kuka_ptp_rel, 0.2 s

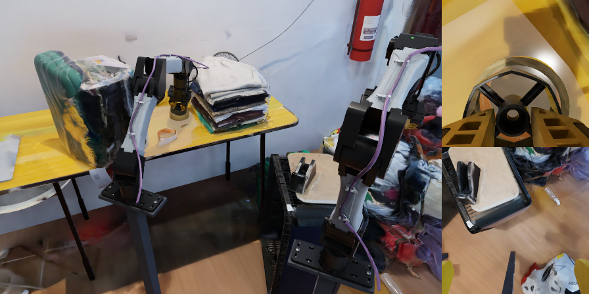R joints -13 78 97 -84 -6 -11, 274 -358 297, 44 1 -90, -1 -100 -2, 93. L joints 9 139 121 -55 -13 -1, 527 435 50, 25 27 -93, 24 -95 -21, 25. Camera -568 -247 721, 75 33 -57, 40 -92 0

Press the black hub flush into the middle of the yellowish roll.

L: PTP_REL {A1 -0.24, A2 0.31, A3 -0.46, A4 0.41, A5 0.11, A6 -0.02}
L: GRIP(0.0)
